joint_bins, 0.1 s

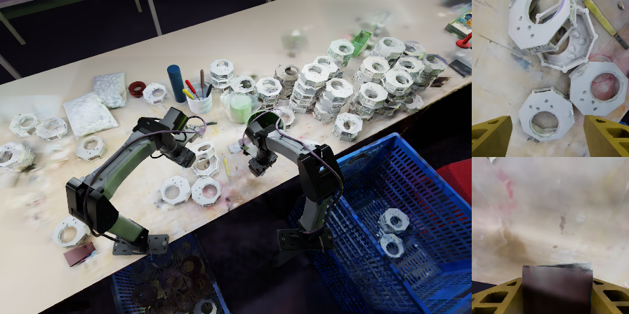R joints 28 103 71 -58 0 -13, 278 -160 62, -1 0 -100, 67 -75 0, 43. L joints -31 88 82 -70 1 2, 272 146 190, 21 -13 -97, -55 -84 0, 59. Camera -183 -30 979, 50 -2 -87, -4 -100 1

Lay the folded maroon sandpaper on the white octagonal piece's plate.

126 125 144 109 128 126 107 128 128 128 128 128 128 161
